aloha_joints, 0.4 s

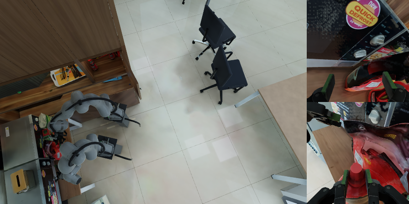R joints 22 13 21 -129 103 142 -136, 403 284 204, 1 88 -48, 100 -2 0, 36. L joints 18 -2 49 -156 -96 117 111, 350 519 186, 93 -10 -34, 16 -73 66, 91. Camera -619 173 2121, 6 -29 -95, -98 -21 0
[0.318, -0.031, 0.853, -2.731, -1.678, 2.035, 1.937, 1.00, 0.385, 0.235, 0.364, -2.244, 1.789, 2.479, -2.369, 0.40]

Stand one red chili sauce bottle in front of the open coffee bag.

[0.318, -0.031, 0.853, -2.731, -1.678, 2.035, 1.937, 1.00, 0.386, 0.265, 0.365, -2.236, 1.802, 2.458, -2.408, 0.01]
